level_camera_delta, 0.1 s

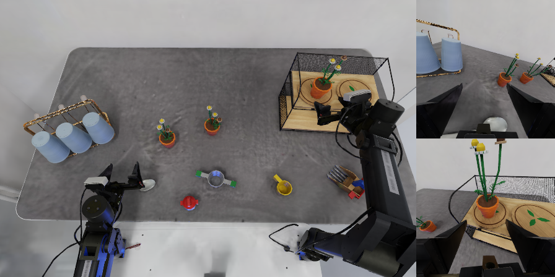R 374 670 425, -26 45 85, 96 10 24, 81. L -280 771 248, 9 26 96, 96 -27 -1, 94. Camera 887, -1 91 41, 100 1 0

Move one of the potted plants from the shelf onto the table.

R500489513509495496501
